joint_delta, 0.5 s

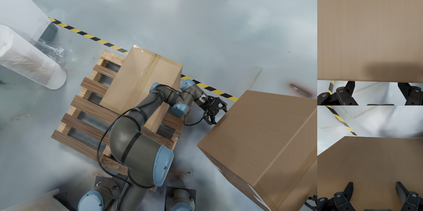R joints -167 -133 -74 -108 141 29, 205 -757 412, 63 61 -47, -74 66 -13, 88. L joints -113 -141 -83 -61 27 110, 477 -404 332, -47 -78 -42, -84 54 -5, 88. Camera 302 -106 1326, 21 8 -97, 12 -99 -6

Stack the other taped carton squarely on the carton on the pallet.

R514528464518513512500 L514520486483501521500
